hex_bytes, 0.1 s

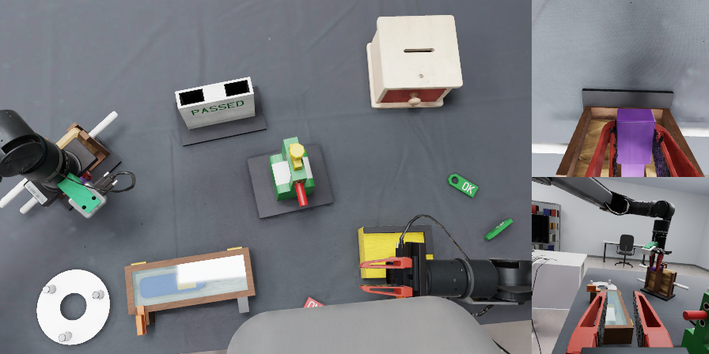R 158 711 5, -99 -14 0, 2 -11 99, 27. L -322 783 169, -1 100 1, -69 0 -72, 22. Camera 921, 0 98 22, 100 0 0

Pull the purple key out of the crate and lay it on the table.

800800800800800800B9F826804801800800800FFF
